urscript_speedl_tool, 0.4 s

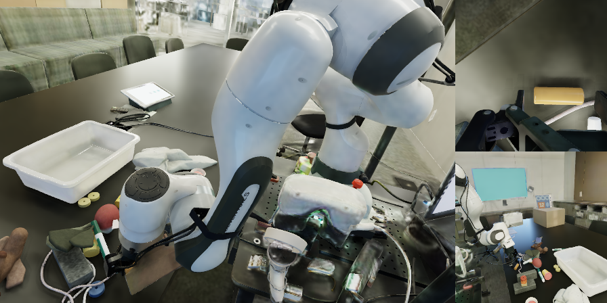R -133 614 407, -15 96 22, -80 1 -60, 74. Camera 644, 8 52 85, 99 -16 0

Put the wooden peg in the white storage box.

speedl(in_tool([0.002, -0.006, 0.012, 0.00, 0.00, 0.00]), a=5)
rq_move(31)
